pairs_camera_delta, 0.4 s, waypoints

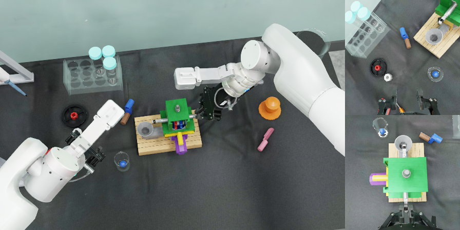R 70 -4 1073, -48 44 76, -15 -89 43, 7. L -193 70 1007, 8 -15 99, 74 67 4, 37. Camera 1083, 0 -44 -90

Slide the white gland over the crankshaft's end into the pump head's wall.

R: grip=-7 | L: position x=-12 y=-19 z=+22 rotation rx=-6.8 ry=-7.8 rz=+23.9 grip=+1
